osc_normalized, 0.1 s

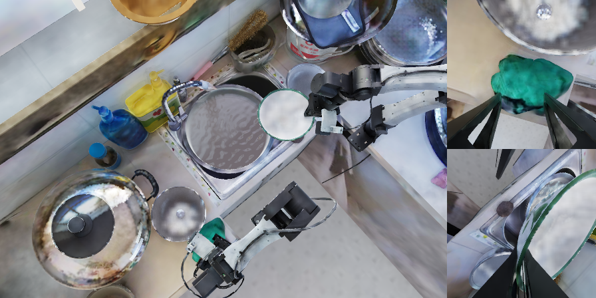R 178 -24 153, 21 33 -92, 52 76 39, 7. L 51 506 42, 37 9 -93, 31 -95 3, 68. Camera 47 451 1167, 21 -17 -96, -63 -77 0

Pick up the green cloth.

[0.000, 0.000, 0.000, 0.000, 0.000, 0.000, 1.00, 0.004, 0.009, -0.015, 0.013, 0.000, -0.001, -0.38]
